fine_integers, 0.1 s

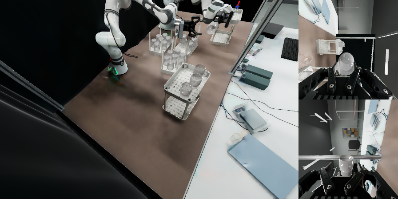R 633 -129 399, 99 12 0, 0 0 -100, 88. L 688 -57 397, 2 -100 0, 0 0 100, 60. Camera 854 -1148 861, -37 44 -82, 83 56 -7
63286,-12908,39890,-12625,11152,-11177,8820,68752,-5746,39693,15753,137,173,5970

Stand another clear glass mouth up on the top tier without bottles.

63262,-12896,39884,-12625,11151,-11179,8820,69055,-5615,40117,15696,151,171,1988
